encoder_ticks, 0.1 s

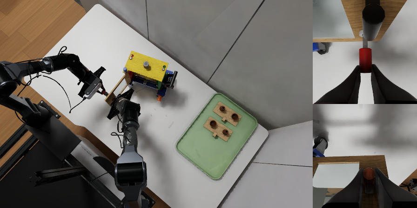R joints 42 114 -77 31 40 110, 275 59 126, 1 50 -86, -100 -2 -2, 17. L joints -10 97 -48 -42 47 105, 269 150 124, 2 -51 -86, -100 -6 1, 17. Camera 204 -239 1191, 16 14 -98, 64 -77 0
2530,3347,1172,2401,2503,3305,17,1936,3147,1499,1573,2588,3247,17

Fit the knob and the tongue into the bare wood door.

2530,3347,1172,2401,2503,3305,0,1919,3149,1497,1568,2579,3240,0
